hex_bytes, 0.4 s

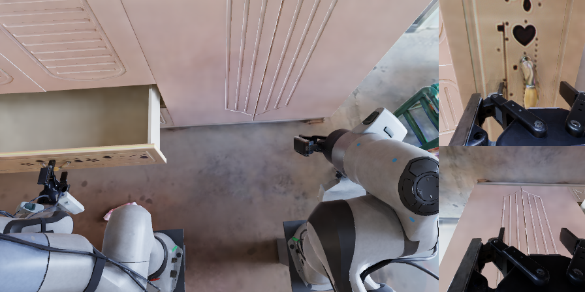R 234 639 232, -4 86 50, -100 0 -8, 88. L -614 1040 264, -8 26 96, 3 97 -26, 88. Camera 1445, -1 95 31, 100 1 0

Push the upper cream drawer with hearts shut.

800800800800800800010801759A77800800800002
